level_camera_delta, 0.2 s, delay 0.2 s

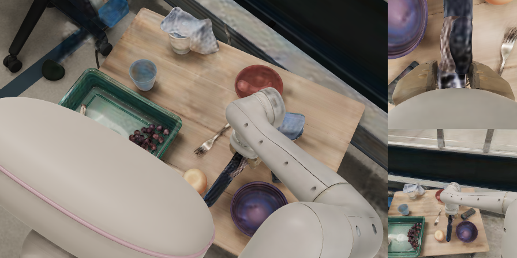R 139 1225 480, 0 100 0, -77 0 63, 45. Camera 1310, 0 91 42, 100 0 0

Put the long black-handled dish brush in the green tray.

R501474502501500500455
